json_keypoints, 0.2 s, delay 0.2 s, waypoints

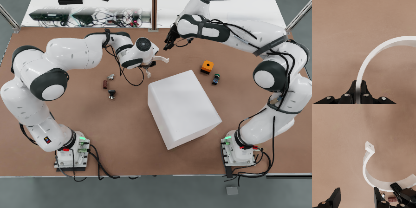R 541 -64 296, 5 41 -91, -99 13 0, 55. L 453 62 187, 32 0 -95, 5 -100 2, 10. Camera -220 21 1130, 40 -2 -92, -1 -100 2
{"right": {"points": [534.7, -112.9, 404.8, 578.1, -68.5, 295.5, 503.7, -59.0, 295.6]}, "left": {"points": [414.5, 62.3, 300.3, 453.5, 47.1, 186.9, 452.1, 76.8, 186.3]}}

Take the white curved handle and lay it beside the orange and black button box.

{"right": {"points": [532.7, -108.3, 405.7, 576.4, -63.2, 296.8, 502.3, -52.4, 297.2]}, "left": {"points": [416.2, 58.5, 302.3, 457.1, 51.3, 189.3, 455.9, 71.3, 189.4]}}
